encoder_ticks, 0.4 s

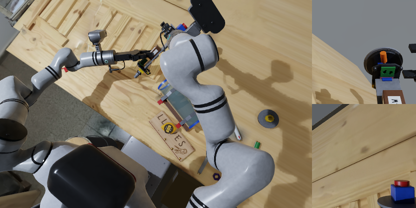R joints 92 94 -103 -59 -120 -77 250, 516 83 276, 51 43 -75, -9 -83 -55, 63. L joints -14 -84 111 69 19 50 -114, 451 150 193, 60 -80 -4, -53 -43 73, 30. Camera 228 -95 763, 11 19 -97, 54 -84 -10
3098,3112,878,1376,677,1176,4892,63,1888,1097,3307,2829,2265,2622,746,30

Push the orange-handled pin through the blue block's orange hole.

3103,3127,873,1403,671,1195,4882,64,1888,1097,3307,2829,2265,2622,746,0
